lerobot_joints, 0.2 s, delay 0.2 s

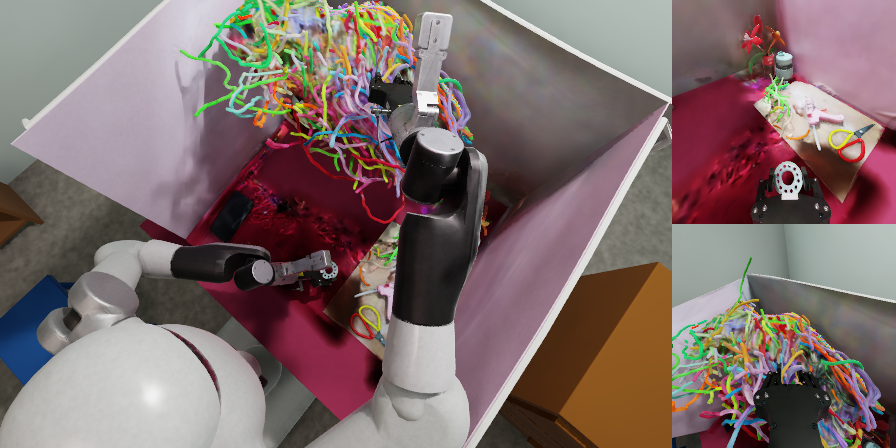R joints 118 7 -91 -40 115 51 2, 645 96 556, 58 65 -49, 67 -72 -17, 28. L joints -14 31 51 -118 -53 51 32, 370 5 65, 57 -43 -70, -60 -80 0, 50. Camera 276 -105 1118, 19 17 -97, 66 -75 0
{"right_j1.pos": 117.5, "right_j2.pos": 6.9, "right_j3.pos": -91.2, "right_j4.pos": -40.3, "right_j5.pos": 114.6, "right_j6.pos": 51.0, "right_j7.pos": 2.3, "right_grip.pos": 40, "left_j1.pos": -13.6, "left_j2.pos": 31.4, "left_j3.pos": 50.9, "left_j4.pos": -118.4, "left_j5.pos": -52.6, "left_j6.pos": 50.6, "left_j7.pos": 32.4, "left_grip.pos": 72}

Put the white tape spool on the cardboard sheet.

{"right_j1.pos": 115.1, "right_j2.pos": 2.4, "right_j3.pos": -96.0, "right_j4.pos": -37.9, "right_j5.pos": 108.7, "right_j6.pos": 51.9, "right_j7.pos": 7.9, "right_grip.pos": 0, "left_j1.pos": -19.3, "left_j2.pos": 28.9, "left_j3.pos": 59.0, "left_j4.pos": -116.7, "left_j5.pos": -49.3, "left_j6.pos": 52.8, "left_j7.pos": 25.6, "left_grip.pos": 12}
